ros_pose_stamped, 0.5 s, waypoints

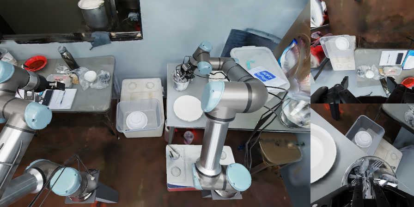R 698 -231 127, 9 32 -94, 81 53 26, 18. L 382 461 424, 48 2 -88, 1 100 3, 88. Camera -133 -27 1054, 55 0 -84, -2 -100 -2
right_pose: {position: {x: 0.6985, y: -0.2313, z: 0.1271}, orientation: {x: -0.456, y: -0.873, z: -0.167, w: 0.036}}
right_gripper: {position: 0.0178}
left_pose: {position: {x: 0.3817, y: 0.4607, z: 0.4239}, orientation: {x: 0.006, y: 0.969, z: 0.012, w: 0.246}}
left_gripper: {position: 0.0876}

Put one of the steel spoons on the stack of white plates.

right_pose: {position: {x: 0.7004, y: -0.2220, z: 0.1015}, orientation: {x: -0.455, y: -0.874, z: -0.165, w: 0.037}}
right_gripper: {position: 0.0180}
